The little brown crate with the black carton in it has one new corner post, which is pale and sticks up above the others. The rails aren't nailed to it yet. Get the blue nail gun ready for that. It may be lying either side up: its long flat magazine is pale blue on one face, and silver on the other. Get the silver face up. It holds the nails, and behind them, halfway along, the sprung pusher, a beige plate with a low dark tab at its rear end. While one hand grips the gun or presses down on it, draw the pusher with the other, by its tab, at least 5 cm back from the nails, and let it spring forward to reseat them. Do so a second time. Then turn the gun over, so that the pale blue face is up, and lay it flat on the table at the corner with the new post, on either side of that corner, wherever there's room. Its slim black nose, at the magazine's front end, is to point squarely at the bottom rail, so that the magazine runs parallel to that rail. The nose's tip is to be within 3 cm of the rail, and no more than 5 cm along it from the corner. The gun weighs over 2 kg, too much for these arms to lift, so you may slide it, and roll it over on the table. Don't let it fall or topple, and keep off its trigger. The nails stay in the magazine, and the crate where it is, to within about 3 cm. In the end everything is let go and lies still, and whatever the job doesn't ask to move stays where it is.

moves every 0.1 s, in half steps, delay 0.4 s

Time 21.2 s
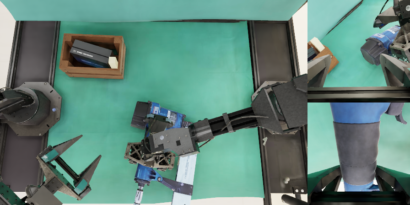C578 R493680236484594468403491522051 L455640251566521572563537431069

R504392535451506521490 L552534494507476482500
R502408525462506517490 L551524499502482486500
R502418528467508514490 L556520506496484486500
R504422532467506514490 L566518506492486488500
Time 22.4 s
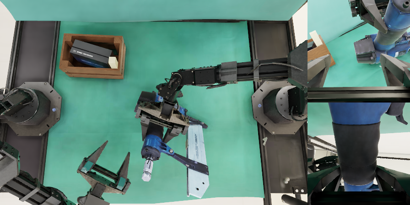C578 R498655254467552421406488531051 L476655251545503589586527456069

R509462555465504510490 L559502545493492489500
R508468549468504510490 L549500542494494492500
R503476537475504508490 L535500530495496493500
R502480531479504506490 L526498528497498495500
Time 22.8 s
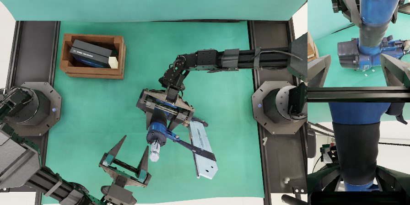C578 R501649263464534413407488533051 L490656257540506591590516459069

R501482530480504504490 L520498525
R502484528480504504490 L518498526
R500486524483504504490 L515498526497498497500
R500488521485504503490 L512498523
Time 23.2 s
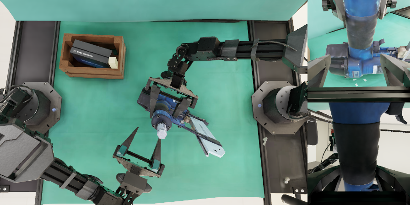C578 R503647268464522410407488535051 L496657262539507592591513461069

R499490517487504502490 L508496518
R499490517487504502490 L507496519
R499490517487502502490 L507496519
R501492517487502502490 L506496521
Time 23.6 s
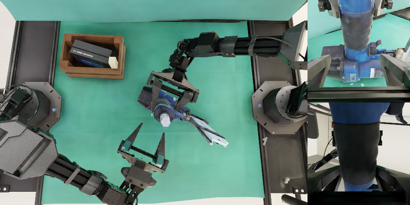C578 R504646272463515408407489535051 L499657265539507592591512461069

R498494512490502502490 L503496518
R498494506493504502490 L500496513
R496494505 L498496509
R496494502 L497494510
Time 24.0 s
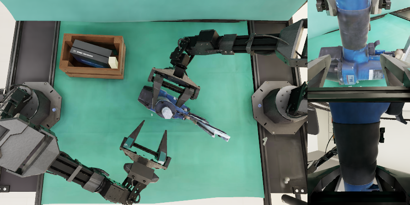C578 R505645275463509408407489536051 L500657267539508592591512461069

R496496502 L496496507
R496496502 L496494507
R496494502 L499492504
R497496500 L499494504
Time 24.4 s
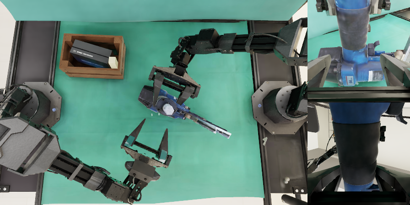C578 R505645275463508408407489536051 L500657268539508592591512461069

R497496497 L499494502
L499496502
R498496499
R500496497
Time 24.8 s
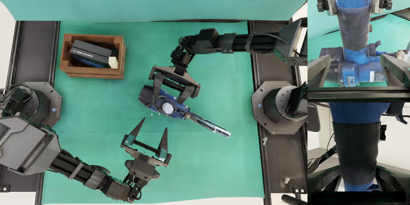C578 R505645276462507408408490538051 L500657269538508592591512461069

hold
hold
hold
L502498507
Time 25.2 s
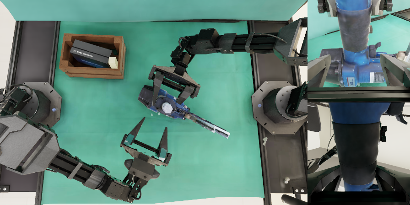C578 R505645276461507408408490538051 L500657269538508592591511461069

L505498515503502500500
L513496534505504497500
L515496550507504498500
L519496558506504500500
L520496557
L516500540
L515500531
L513500524
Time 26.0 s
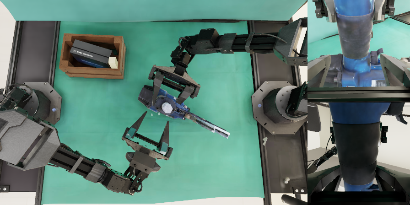C578 R505645276461507408408490538051 L502656276540505591591512459069

L512500523
L509500521
L507500516
L505500512
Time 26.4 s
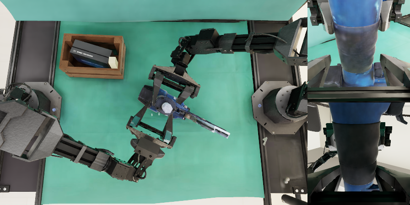C578 R505645276461507408408490538051 L505656283541505591590512459069

L505498512
L508500512
L508500515
L505500512
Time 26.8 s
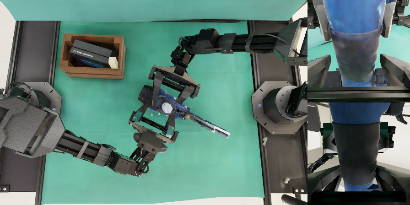C578 R505645276461507408408490538051 L506656286541505591590512459069

L503500505
hold
hold
L501500498501500498460
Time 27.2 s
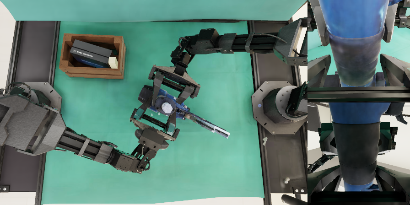C578 R505645276461507408408490538051 L507656288541505591590512459069

L501500498501500498460
L501500498503500500460
L499500502503500500460
L499500502503500500460
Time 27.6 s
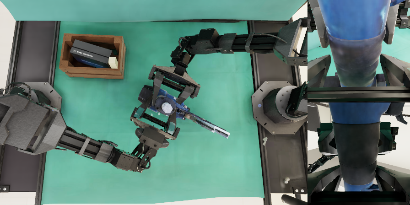C578 R504645276461507408408490538051 L507656288541505591590512459052

L499500502501500498460
hold
hold
hold
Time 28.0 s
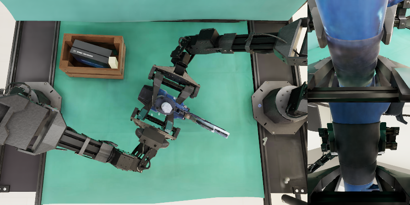C578 R504645276461507408408490539051 L508656288541504591590511458049

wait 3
R501500498502498501519
R500500500502498501519
R500500500500498500516
R497504500
R497504500
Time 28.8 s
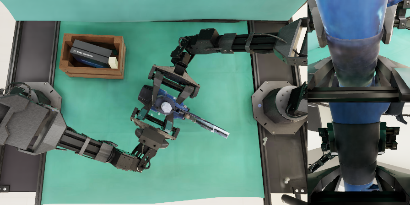C578 R505645276461506408408490538059 L507656288541504591590511458049

R497504500
R497504500
R504504511
R509502521
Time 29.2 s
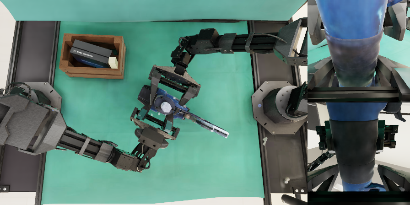C578 R505644276462506408408490538068 L507656288541504591590511458049

R518496544
R524492568502502501500
R528478582505508504460
R530466578505510507460
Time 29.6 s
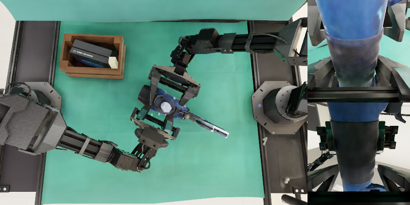C578 R505645276462507408408490537068 L507656288541504591590511458049

R526464565505510507460
R527456557506512508465 L503500503497500503490
R528448553508514512477 L503502508495500503490
R531438553510516513494 L504500511492498503490
